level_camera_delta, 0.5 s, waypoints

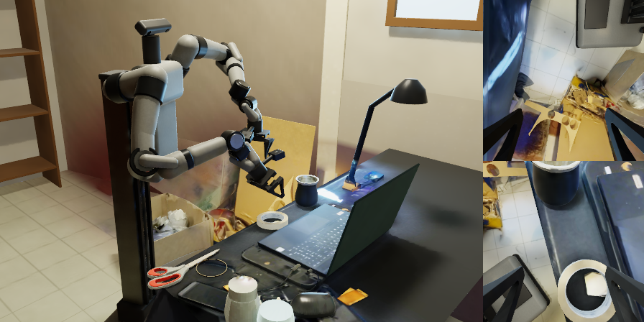R 107 629 1425, 52 81 28, 54 -7 -84, 89. L 48 571 1641, -1 100 -1, -93 -1 37, 89. Camera 722, 0 34 94, 100 0 0

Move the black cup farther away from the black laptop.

R547480558530513462501 L497501500
